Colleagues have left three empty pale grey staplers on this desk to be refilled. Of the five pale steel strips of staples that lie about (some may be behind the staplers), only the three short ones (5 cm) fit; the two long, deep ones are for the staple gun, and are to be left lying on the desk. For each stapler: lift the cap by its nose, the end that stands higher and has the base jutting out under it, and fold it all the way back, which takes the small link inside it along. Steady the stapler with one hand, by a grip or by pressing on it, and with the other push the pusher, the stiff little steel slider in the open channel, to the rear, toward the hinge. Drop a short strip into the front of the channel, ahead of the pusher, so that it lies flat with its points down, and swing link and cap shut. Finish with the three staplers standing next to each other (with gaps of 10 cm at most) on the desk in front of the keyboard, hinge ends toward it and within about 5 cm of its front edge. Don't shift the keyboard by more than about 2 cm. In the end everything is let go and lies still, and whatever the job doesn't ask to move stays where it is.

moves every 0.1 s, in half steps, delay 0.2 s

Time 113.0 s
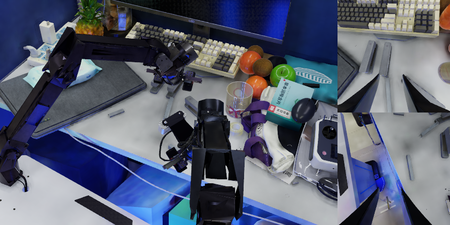C544 R502739451462582542576501565039 L507745534518578560595501470069

L528502444500488500507
L523502451501488502500
L518502462501490502500
L506500480501494502500
L504500483501494502500
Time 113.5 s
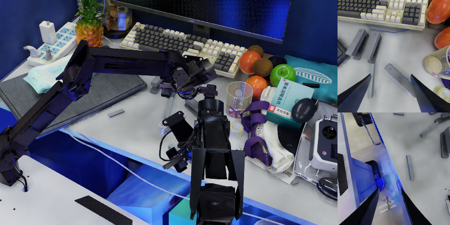C544 R502739451462582542576501565039 L515746521514577563597501478087

L506496484
L507500481
L507500481500496500500
L503498486
L501498487
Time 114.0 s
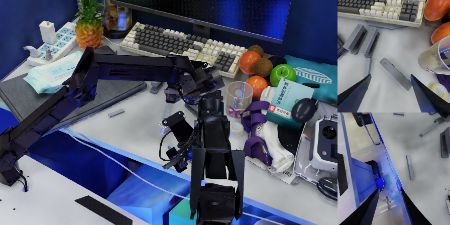C544 R502739451462582542576501565039 L518747517512576563598500480087

L505498485
L506498487501496502500
L501498490
L495498496
L496498501
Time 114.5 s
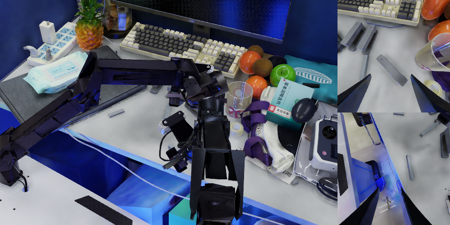C544 R502739451462582542576501565039 L520747514511576564598500482087

L496496501
L496498501
L496498501
L497498499
hold
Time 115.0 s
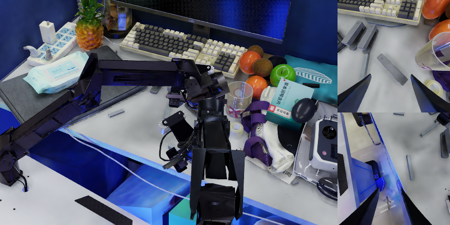C544 R502739451462582542576501565039 L519747514511576564599501483087

hold
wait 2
L510504508
L517510515
L515534516
L507548515
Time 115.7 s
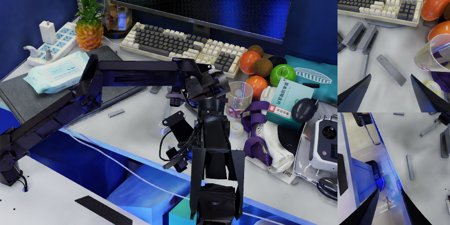C544 R502739451462582542576501565039 L521747515512576564599499483087

L507538510
L506528506
L505528504
L502528503
L502524503
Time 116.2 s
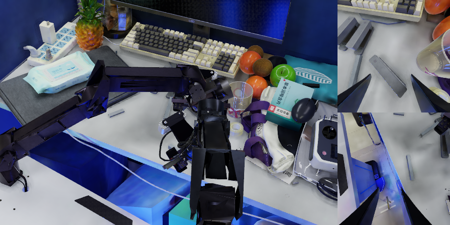C544 R502739451462582542576501565039 L522754517510576565599501483087

L502522503
L501520502
L501522502
L501520502
L501516502
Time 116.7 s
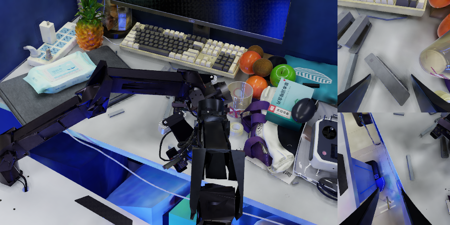C544 R502739451462582542576501565039 L522759517510576565599501484087

L500514500
L501508502
L501506502498502501460
L500506500498502501460
L500506500498502501460
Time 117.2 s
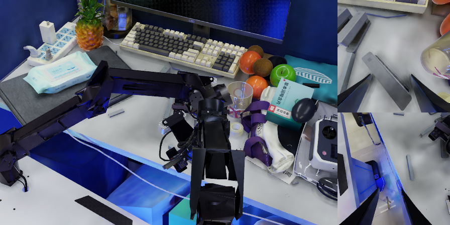C544 R502739451462582542576501565039 L522760517510576565599501483073

L502506499497502499463
L502504499497500499475
L502502499498500501489
L499502498498500501490
L499502498500500500490
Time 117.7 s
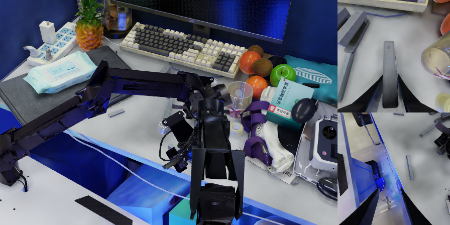C544 R502739451462582542576501565039 L523760517510576564599501483028

L499502498500500500490
hold
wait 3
L493478497
L490454495
L481436493
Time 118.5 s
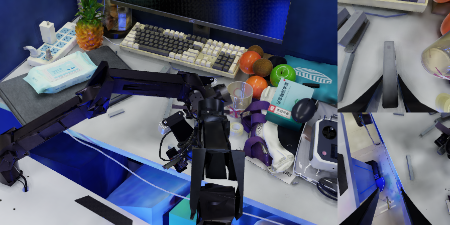C544 R502739451462582542576501565039 L522760517510576564598501483028

L481418496
L493434500506498494490
L501462504506498494490
L502482506505498497490
L504480507507498496490
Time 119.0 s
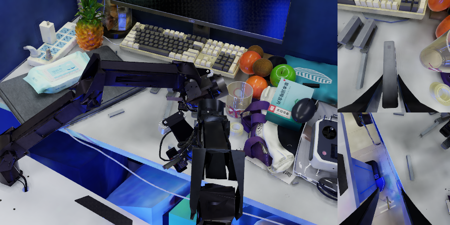C544 R502739451462582542576501565039 L518752515509578562598503482028

L507476507506498494490
L505476508506498494490
L504480507507498496490
L503484505505498497490
L502490503
